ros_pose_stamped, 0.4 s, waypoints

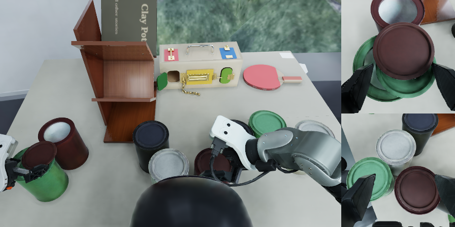R 270 -59 212, 27 66 -70, 92 -39 -1, 80. L 285 380 157, 69 -16 -70, -21 -98 1, 79. Camera 7 7 674, 65 4 -76, 3 -100 -3
right_pose: {position: {x: 0.2703, y: -0.0592, z: 0.2125}, orientation: {x: -0.771, y: -0.505, z: -0.320, w: 0.218}}
right_gripper: {position: 0.0798}
left_pose: {position: {x: 0.2847, y: 0.3796, z: 0.1569}, orientation: {x: 0.918, y: -0.098, z: 0.383, w: 0.044}}
left_gripper: {position: 0.0788}

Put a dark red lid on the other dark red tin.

right_pose: {position: {x: 0.2703, y: -0.0591, z: 0.2124}, orientation: {x: -0.771, y: -0.506, z: -0.320, w: 0.218}}
right_gripper: {position: 0.0808}
left_pose: {position: {x: 0.2844, y: 0.3766, z: 0.1719}, orientation: {x: 0.919, y: -0.102, z: 0.378, w: 0.052}}
left_gripper: {position: 0.0742}
